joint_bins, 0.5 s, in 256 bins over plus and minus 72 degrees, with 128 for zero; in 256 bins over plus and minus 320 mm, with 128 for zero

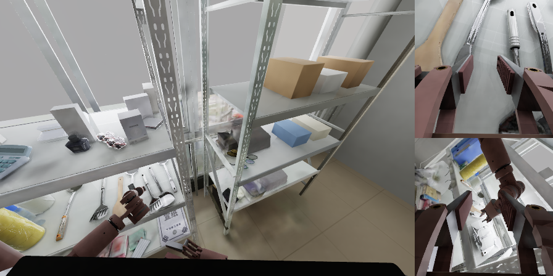R joints -106 101 39 -77 143 22 141, 199 126 225, 27 96 -3, 52 -12 85, 37. L joints -86 -110 108 -89 50 71 -78, 512 418 52, 53 35 -78, 62 -78 7, 33. Torso joints 406. Base. Camera 58 -1 811, 79 1 -61, 1 -100 0

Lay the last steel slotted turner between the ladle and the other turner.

128 128 128 128 128 128 128 121 117 123 148 156 145 142 104 107 128 128 128 128
